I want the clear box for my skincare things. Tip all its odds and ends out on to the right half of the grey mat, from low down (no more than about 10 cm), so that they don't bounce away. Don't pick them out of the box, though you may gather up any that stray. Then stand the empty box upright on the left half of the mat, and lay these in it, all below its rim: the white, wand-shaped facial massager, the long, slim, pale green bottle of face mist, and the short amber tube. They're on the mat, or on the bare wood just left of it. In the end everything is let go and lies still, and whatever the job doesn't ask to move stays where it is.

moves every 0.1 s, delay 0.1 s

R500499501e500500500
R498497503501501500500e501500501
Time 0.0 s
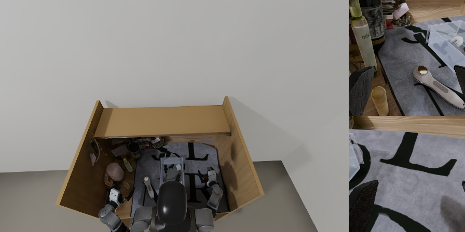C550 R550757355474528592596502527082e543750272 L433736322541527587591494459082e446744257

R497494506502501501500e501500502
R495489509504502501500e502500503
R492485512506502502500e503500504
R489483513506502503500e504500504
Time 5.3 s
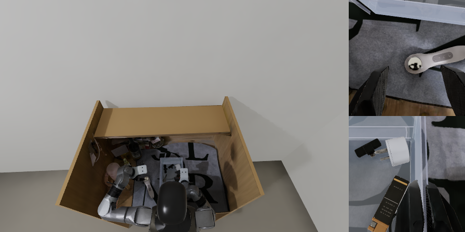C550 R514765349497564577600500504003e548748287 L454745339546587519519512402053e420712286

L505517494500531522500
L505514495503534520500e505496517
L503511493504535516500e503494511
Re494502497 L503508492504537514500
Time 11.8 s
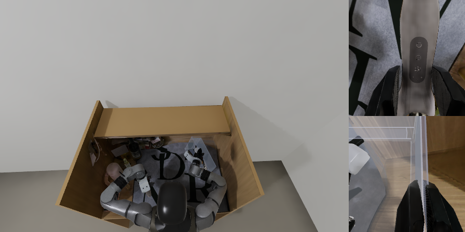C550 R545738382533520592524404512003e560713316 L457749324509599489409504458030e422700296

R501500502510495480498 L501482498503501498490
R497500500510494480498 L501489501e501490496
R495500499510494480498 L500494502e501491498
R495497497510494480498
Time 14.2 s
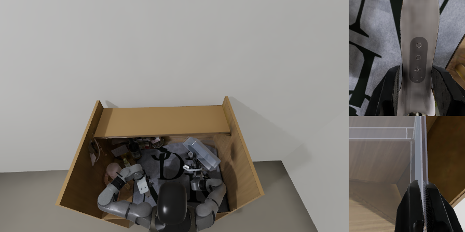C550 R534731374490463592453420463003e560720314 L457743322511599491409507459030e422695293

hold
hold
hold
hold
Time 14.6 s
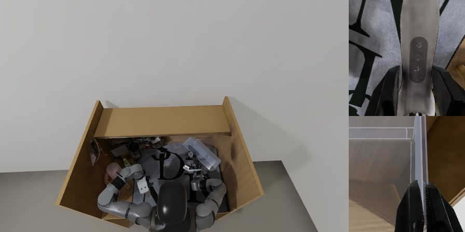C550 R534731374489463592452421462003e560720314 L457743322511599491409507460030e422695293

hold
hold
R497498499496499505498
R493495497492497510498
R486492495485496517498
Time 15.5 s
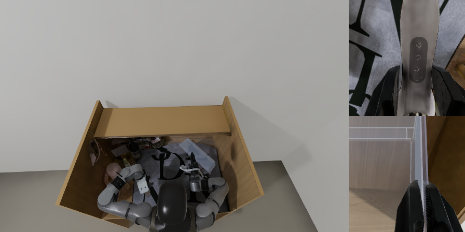C550 R529729371492484598477404483003e563714314 L457743322511599492409507460030e422694293

R473495486472492524498
R472498486472492524498
R471500486472493524498
R470505487474494525498e495492505
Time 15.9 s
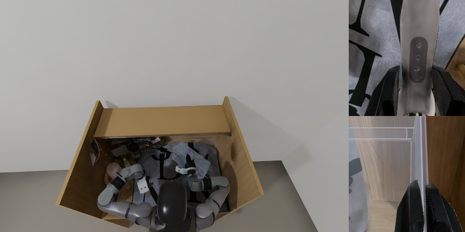C550 R521728367486511598501401511003e563710314 L457743322511599492409507460030e422694293

R469511487474496527498e495495505
R469519489475499529498
R467522490475502530498
R466523493476505530498
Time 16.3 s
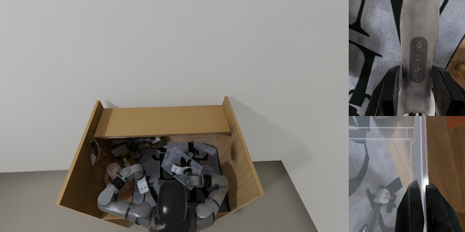C550 R509733362474536590532416543003e561711316 L457743322511599492409507460030e422694293

R468522495477508529498
R469523496477510528498
R470523496476511528498
R470523496476513527498
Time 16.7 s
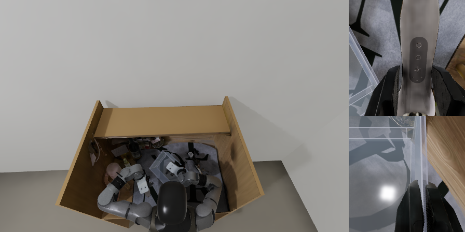C550 R498743360469550581561445558003e554721317 L457743322511599492409507460030e422694293

R470523496476514527498
R469527495477515527498
R469531495477516526498
R477529497485511519498
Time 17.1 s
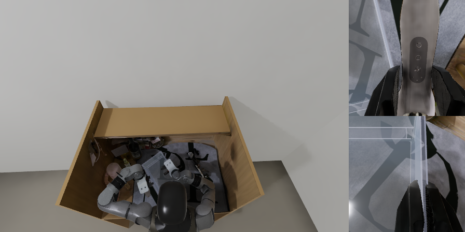C550 R489754359466562571582482554003e547729315 L457743322511599492409507460030e422694293

R486525500492506512498
R493517500498501506498
R492510498499499504498
R491505496500498503498
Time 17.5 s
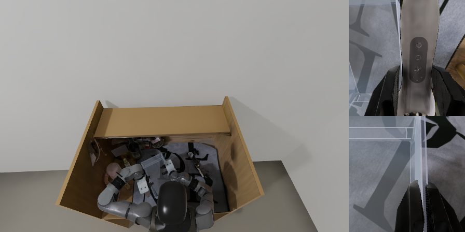C550 R486763359466565568588497547003e545735311 L457743322511599492409507460030e422694293

R493505495499498503498
R494504494499498502498
R494502494499498502498
R494501494
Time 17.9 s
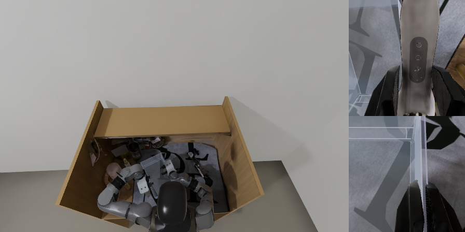C550 R485764360464563569588498548003e544735311 L457743322511599492409507460030e422694293

R494501494
R494501494
R496501495
R497501496
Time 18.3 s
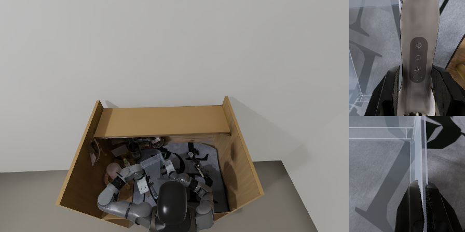C550 R485764359464563568588499548003e544735311 L457743322511599492409507460030e422694293

R497500497
R498500498
R499500498
hold
hold
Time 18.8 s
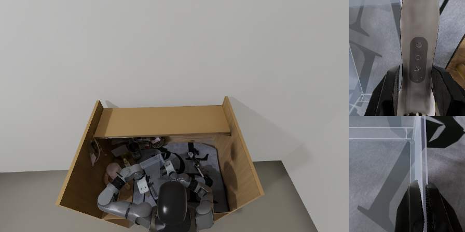C550 R484764359463563568587499549003e544735311 L457743322511599492409507460030e422694293

hold
hold
R500500501500500500538
R500500501500500500538
R500498502500501501526
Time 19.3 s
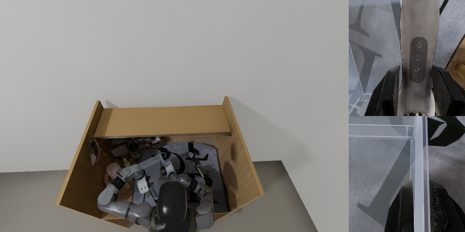C550 R485765358463564567587498549014e544735311 L457743322511599492409507460030e422694293

R500498502500501501507
R500498502
R500498502
R499498501
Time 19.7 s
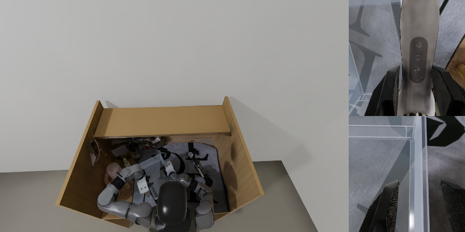C550 R485765358463564568587498549040e544735311 L457743322511599492409507460030e422694293

R502492497
R504486493
R514471494501499501500 L507499505499496500490
R526461500 L513499509498492500490
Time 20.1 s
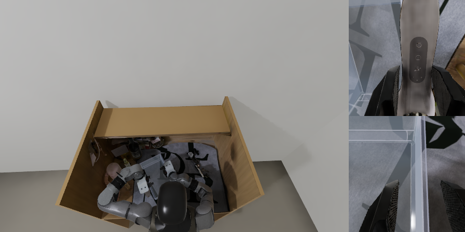C550 R485761357463563568588499548040e546735311 L457743323511599492409507459030e422695294

R544466505500500500500 L522497514497486500490
R555477505498500500500 L527496517497482500490
R564487506497503498500 L530499518496478502490
R564489505496504498500 L529503518494475505490
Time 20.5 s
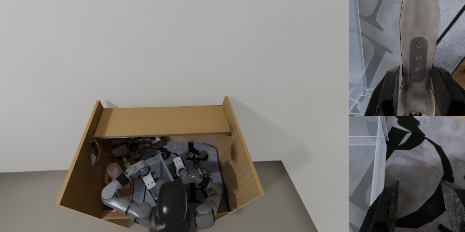C550 R500751360466563569589498546040e556729310 L464742327512599492415506448030e424696300

R560491504496505497500 L521527514493478507490e520505532
R557493504496505497500e525485482 L513548512493482509490e521512529
R546494503496505498500e516490486 L503560508496489507490
R542495503496506497500 L500560505499494504490
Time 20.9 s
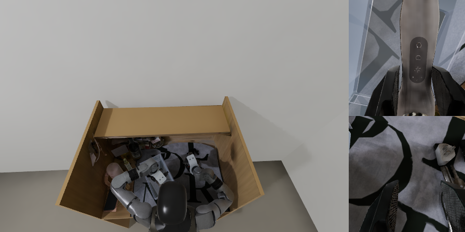C550 R523749361472568568591496541040e569722303 L474750332508599486430496429030e431699311

R532496503498505497500 L496548503501498502490
R523498501498504498500 L499537503
R513500500 L499527503
R509500500 L500521502
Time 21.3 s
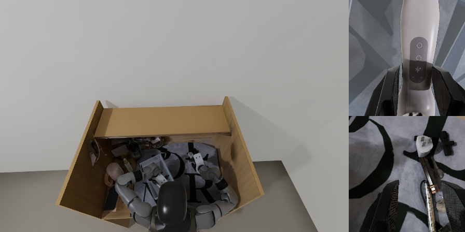C550 R534747362477571567593495536040e573719300 L473770332506599484434492425030e434707315

R506501500 L500514501
R506501500 L500510501
R506501500 L501505500
R506501500e499504500 L502502500
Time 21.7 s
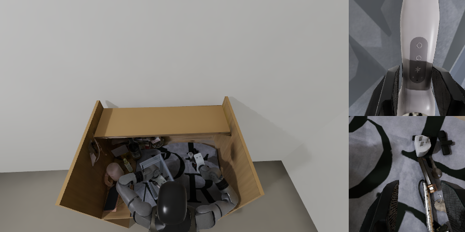C550 R534747362478571567593495536040e573719300 L473775333506599485434493425030e435710315

R504501500e498504500 L502501500
R502500500
R502500500
hold
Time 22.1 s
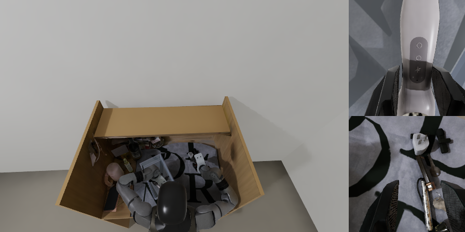C550 R535747361478571567593495535040e573720300 L473775333506599485434493425030e435710315

hold
hold
hold
L501500499500500500514
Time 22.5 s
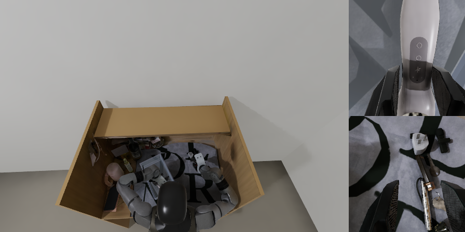C550 R535747361478571567593495535040e573720300 L473775333506599486433493426030e435710315

L500500499500500500511
L500500500500500500509
hold
hold
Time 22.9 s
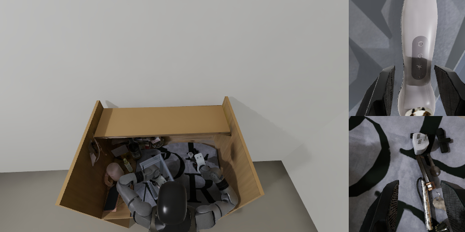C550 R535747361478571567593495535040e573720300 L473775333506599485433493426040e435710315

hold
L499492501
L499485502
L499467503
L500454502500498498500
L502442502500492493516
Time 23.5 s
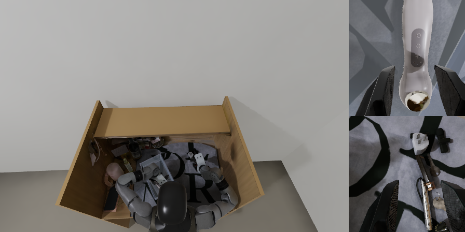C550 R535747361478571567593495535040e573720300 L473768334505599487433493426040e434707314

L505436500500486487516
L508452502498479480508
L509470503497474476500
L509487507496472473500
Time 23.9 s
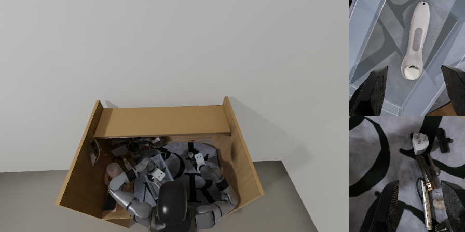C550 R535747361478571567593495535040e573720300 L473750335523597488448502414055e429699308

L507494510496471472500
L505499511497472471500
L503500512498473470500
L499500511499474469500
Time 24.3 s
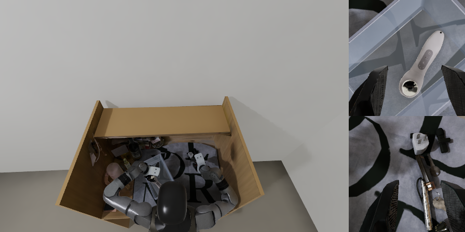C550 R535747361478571567593495535040e573720300 L475750336551586494478506403055e424700301

L496498511501474468500
L491496509503474468500
L487495506505473469500
L481493502507472471500
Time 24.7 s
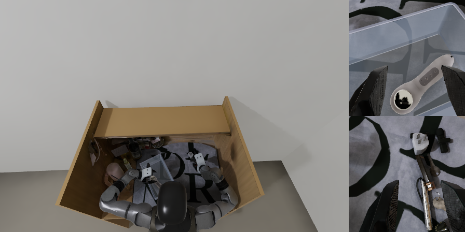C550 R535747361478571567593495535040e573720300 L472753338580559516517504402055e421703293

L477492498509471473500
L471492493510469476500
L467493489510467479500
L462496482508464483500
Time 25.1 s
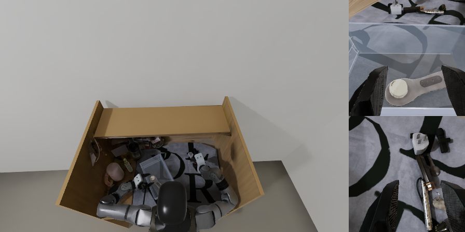C550 R535747361478571567593495535040e573720300 L466753336583534544547500412055e420705287

L459498477506463486500e498515474
L456504471504462491500e500516470
L457505471504462494500
L458505472503463499500
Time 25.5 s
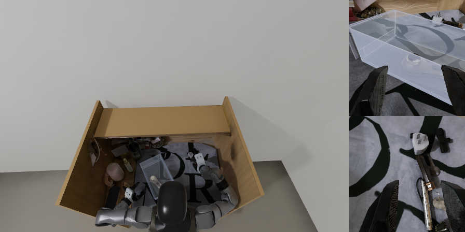C550 R535747361478571567593495535040e573720300 L451755328557519580582491443055e419711278

L458510467500463501500
L461512471499466504500
L465512477499469505500e512509463
L470511489499475506500e511508472
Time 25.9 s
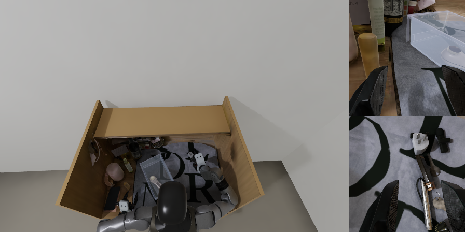C550 R535747361478571567593495535040e573720300 L434758318509515598599492492055e421717266

L473511500499479507500
L481509507499487506500
L487511505498491504500
L493508500497495502500
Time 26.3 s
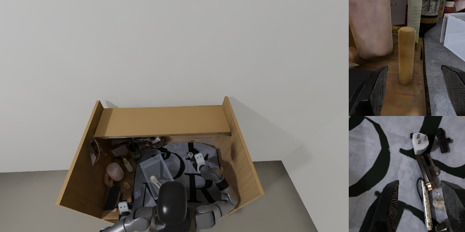C550 R535747361478571567593495535040e573720300 L426761319485513598599499515055e424721260

L496507496497497501500
L499505494497499500500
L500505494497500500500
L500505494497500499500
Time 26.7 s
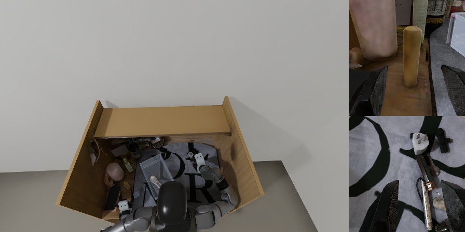C550 R535747361478571567593495535040e573720300 L424761320482512598598500518055e424722260

L500505494497500499500
L500504494497500499500
L500502496
L500501498
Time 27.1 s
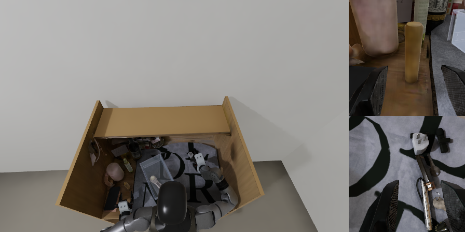C550 R535747361478571567593495535040e573720300 L424762319481514597598500519055e424722260

hold
hold
L498503512
L496506524
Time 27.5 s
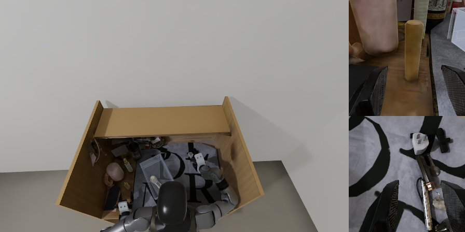C550 R535747361478571567593495535040e573720300 L424763319482515597598500519055e424722261

L494508528
L493509524
L494507518
L495505514
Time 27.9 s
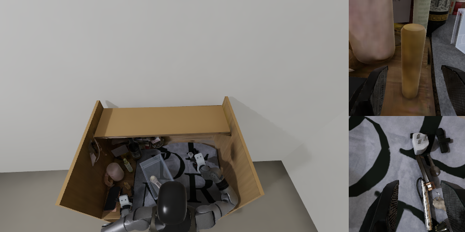C550 R535747361478571567593495535040e573720300 L423765328482514597598499518055e424724265

L497503508499500501460
L498501504500500501460
L499500502501500501460
L499499502501500501478
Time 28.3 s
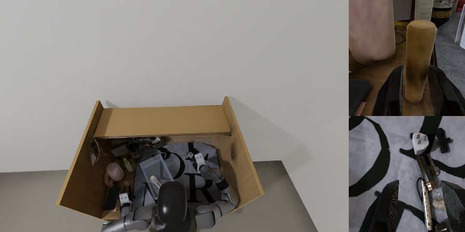C550 R535747361478571567593495535040e573720300 L422766330482516597598500518022e424725267

L499499502501500500479
L499499502501500500479
L500499502501500500479
hold
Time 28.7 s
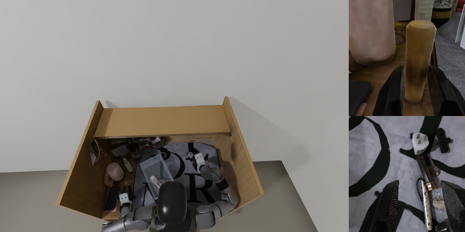C550 R535747361478571567593495535040e573720300 L422766330482516597598500518022e424724267

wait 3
L500490498
L501481495
L510464496502507503490
L518452499505514505490
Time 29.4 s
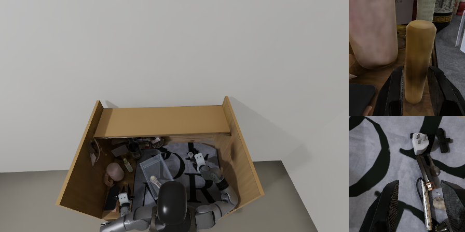C550 R535747361478571567593495535040e573720300 L422763329481516597598501519022e423722267

L528455510510524509490
L535465519513531512490
L536476523513534516490
L535481522511535519490
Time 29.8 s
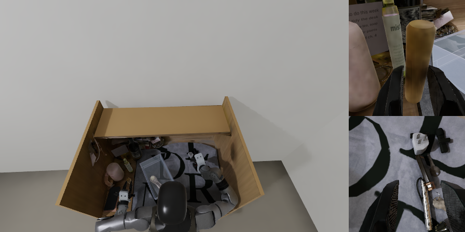C550 R535747361478571567593495535040e573720300 L431748333509503600599513490022e419713270

L534486521509534521490e499501511
L533488520508533523490e499501513
L531489520507531525490
L531489520506531526490
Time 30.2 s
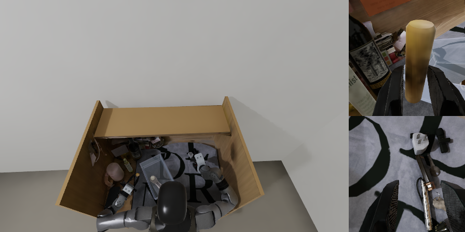C550 R535747361478571567593495535040e573720300 L445742340551499586580539454022e419713276

L529495518501530528490
L527500517498528529490
L522505517494525531490
L518507517492523533490
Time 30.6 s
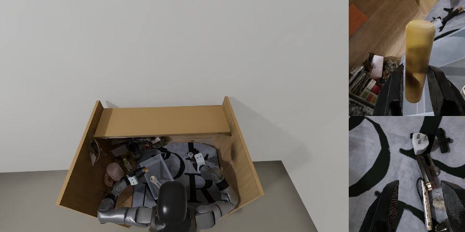C550 R535747361478571567593495535040e573720300 L456740346575514564545560434021e419711283

L512505516489519535490
L509504515488516536490
L506502511487513537490
L503500510488510537490
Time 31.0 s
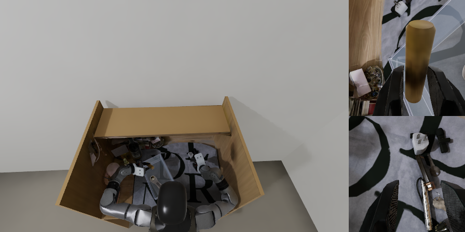C550 R535747361478571567593495535040e573720300 L463741352574556536493561421021e421708293

L502500506488507538490
L500499505489505539490
L499503503489503540490e519497534
L498506502490501540490
